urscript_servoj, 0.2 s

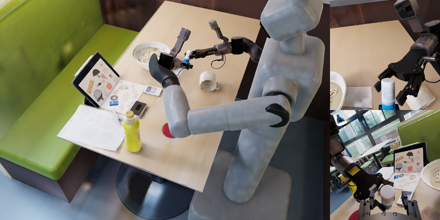R joints -23 15 21 -115 40 26 46, 404 -208 195, 77 64 1, 58 -69 -44, 55. L joints -69 17 80 -75 -44 24 -45, 416 -173 169, -11 -81 -58, -99 15 -4, 25. Camera 90 895 1090, 25 -61 -75, -93 -37 0
servoj([-0.3987, 0.2653, 0.3595, -2.0115, 0.6957, 0.4609, 0.8009]) # right
rq_move(56) # right
servoj([-1.2100, 0.2896, 1.3945, -1.3109, -0.7760, 0.4107, -0.7883]) # left
rq_move(164) # left

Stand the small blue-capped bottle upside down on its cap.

servoj([-0.3792, 0.2611, 0.3415, -2.0079, 0.6896, 0.4650, 0.7874]) # right
rq_move(73) # right
rq_move(211) # left
